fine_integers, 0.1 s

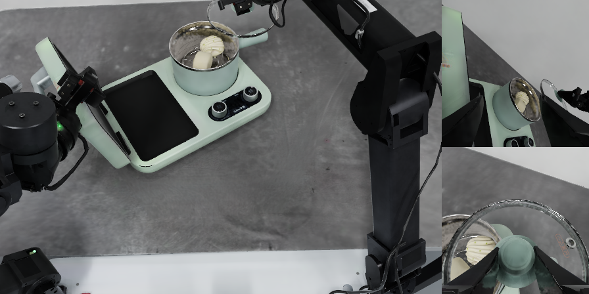R 540 -82 229, 63 31 -71, 43 -90 -1, 30. L 256 192 301, 97 -9 -25, 12 -69 72, 51. Camera -158 -13 752, 54 -1 -84, -4 -100 -1
54045,-8225,22879,-26862,-5994,-11013,3022,25560,19211,30075,19811,7673,14790,5062

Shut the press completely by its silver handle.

52907,-5768,23000,-26930,-5698,-11301,835,23478,21458,29629,17744,9090,15207,5077
